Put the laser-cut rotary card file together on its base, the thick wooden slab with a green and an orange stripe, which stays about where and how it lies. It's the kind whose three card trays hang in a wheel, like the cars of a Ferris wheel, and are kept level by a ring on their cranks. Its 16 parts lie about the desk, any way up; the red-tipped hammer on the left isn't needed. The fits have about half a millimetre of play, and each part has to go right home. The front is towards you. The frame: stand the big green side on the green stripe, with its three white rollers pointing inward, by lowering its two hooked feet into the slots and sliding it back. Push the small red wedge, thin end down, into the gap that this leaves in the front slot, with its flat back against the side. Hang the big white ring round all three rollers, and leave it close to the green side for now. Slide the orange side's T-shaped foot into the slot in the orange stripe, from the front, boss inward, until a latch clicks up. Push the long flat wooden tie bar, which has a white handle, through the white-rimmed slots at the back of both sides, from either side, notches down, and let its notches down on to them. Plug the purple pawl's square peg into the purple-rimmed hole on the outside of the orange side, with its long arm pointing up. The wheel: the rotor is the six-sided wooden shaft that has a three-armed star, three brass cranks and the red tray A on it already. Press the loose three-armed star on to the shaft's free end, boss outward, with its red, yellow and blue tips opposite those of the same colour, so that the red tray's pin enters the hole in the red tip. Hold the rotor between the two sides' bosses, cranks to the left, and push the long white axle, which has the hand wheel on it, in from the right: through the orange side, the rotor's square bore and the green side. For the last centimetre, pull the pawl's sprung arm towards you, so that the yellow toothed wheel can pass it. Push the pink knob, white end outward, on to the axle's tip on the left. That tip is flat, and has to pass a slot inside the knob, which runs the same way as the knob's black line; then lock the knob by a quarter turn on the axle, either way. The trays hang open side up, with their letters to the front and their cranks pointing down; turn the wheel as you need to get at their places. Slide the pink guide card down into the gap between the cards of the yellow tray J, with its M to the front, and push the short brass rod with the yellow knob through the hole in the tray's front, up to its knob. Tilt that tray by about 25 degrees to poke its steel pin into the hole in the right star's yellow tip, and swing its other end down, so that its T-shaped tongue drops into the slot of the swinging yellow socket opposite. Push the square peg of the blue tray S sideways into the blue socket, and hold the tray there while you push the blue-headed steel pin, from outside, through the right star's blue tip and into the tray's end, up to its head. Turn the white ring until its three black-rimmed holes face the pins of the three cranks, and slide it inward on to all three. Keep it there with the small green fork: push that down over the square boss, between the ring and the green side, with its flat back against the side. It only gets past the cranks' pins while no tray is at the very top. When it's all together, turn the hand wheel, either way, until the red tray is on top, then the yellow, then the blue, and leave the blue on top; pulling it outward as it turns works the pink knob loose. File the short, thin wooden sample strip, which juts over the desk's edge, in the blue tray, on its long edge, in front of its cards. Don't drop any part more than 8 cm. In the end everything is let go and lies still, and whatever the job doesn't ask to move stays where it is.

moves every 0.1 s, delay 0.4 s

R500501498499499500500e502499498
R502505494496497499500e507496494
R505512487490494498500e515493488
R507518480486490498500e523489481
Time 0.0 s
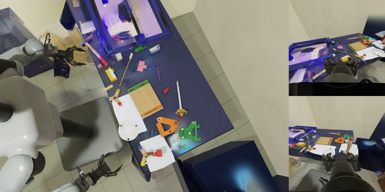C576 R469790229564558550561502421090e337721159 L413785383582556511510505401090e277747330

R511520475482486497500e532485477
R516523469478483496500e541482474
R521523468475480496500e549479473
R527523467473477495500e558478474
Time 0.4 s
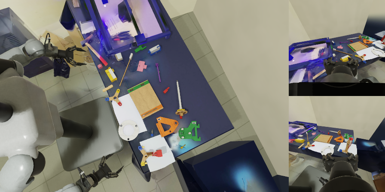C576 R470793225562562549566493425090e341719156 L413785383582556511510505401090e277747330

R535520468472474494500e566477476
R542519470471472495500e573478481
R549516476470470494500e580481487
R557513484469469493500e584483495
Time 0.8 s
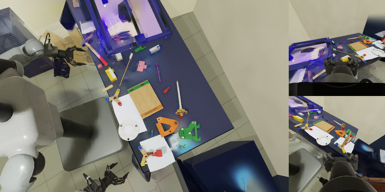C576 R478803211554574540582465455090e360712146 L413785383582556511510505401090e277747330

R563511493469468494500e588487503
R568508506470467494500e589492512
R573506517472468492500e588497521
R573505531473469492500e585502529
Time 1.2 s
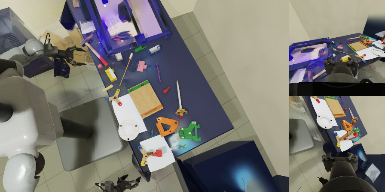C576 R497809199547584526586449509090e389704141 L413785383582556511510505401090e277747330

R569506542474471493500e581508537
R567504555477472492500e575513544
R564501564479474491500e567516548
R556502570481477491500e559520552
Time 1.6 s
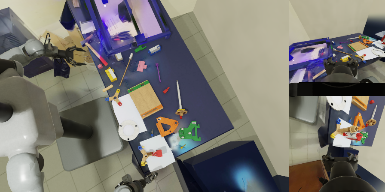C576 R522811201548587512568455558090e418702145 L413785383582556511510505401090e277747330

R546503575483479491500e551522553
R538503575485482492500e542523553
R530502573488484493500e534523551
R523502568490487493500e526521546
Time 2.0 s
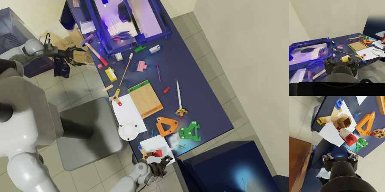C576 R548812219556583502535475590090e445707161 L413785383582556511510505401090e277747330

R516502558492490494500e520519540
R509502549494491496500e514516533
R506501536496494497500e509511524
R503501521498497498500e505507515
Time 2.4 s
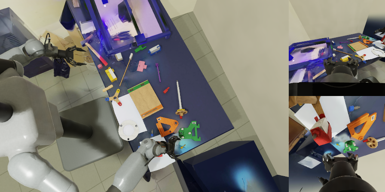C576 R565811248567575499508494599090e461716182 L413785383582556511510505401090e277747330

R501502510e502504507
R501501502
hold
hold
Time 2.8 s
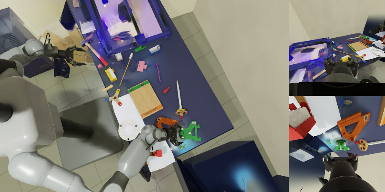C576 R568811262570571501499500600090e466720191 L413785383582556511510505401090e277747330

hold
R504513501
R506524502
R505528502
R502518502
R503513502
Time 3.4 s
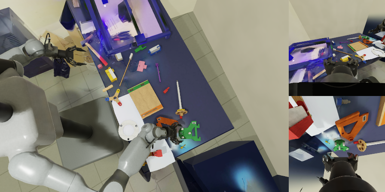C576 R569813264570571501499500600090e466722194 L413785383582556511510505401090e277747330

R504512502
R503514501
R502512501
R502510502
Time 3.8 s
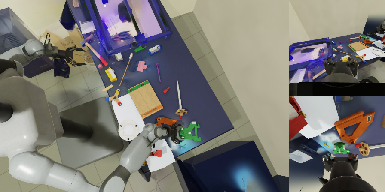C576 R570820264570571501499500600090e467725197 L413785383582556511510505401090e277747330

R502508502
R501507501
R501507501
R501507500
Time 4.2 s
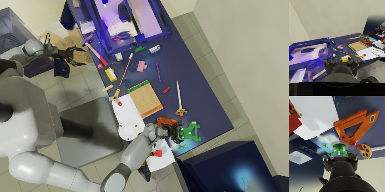C576 R572825265570571501499500600090e467727200 L413785383582556511510505401090e277747330

R501505501
R500503500
hold
hold
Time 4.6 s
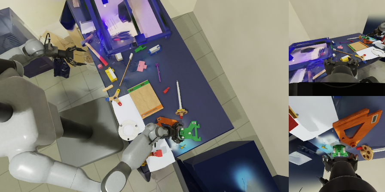C576 R572827265570571501499500600090e467728202 L413785383582556511510505401090e277747330

hold
R505506500
R509511500
R510512500
R507510501
R504506501
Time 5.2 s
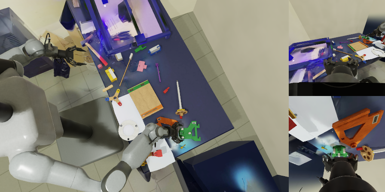C576 R573828265570571501499500600090e467729203 L413785383582556511510505401090e277747330

R503506500
R504505500
R504506500
R504505500
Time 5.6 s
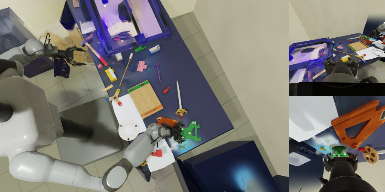C576 R576832265570571501499500600090e468731207 L413785383582556511510505401090e277747330

R504506500
R504505500
R502503500500500499460
R500501500500500499460
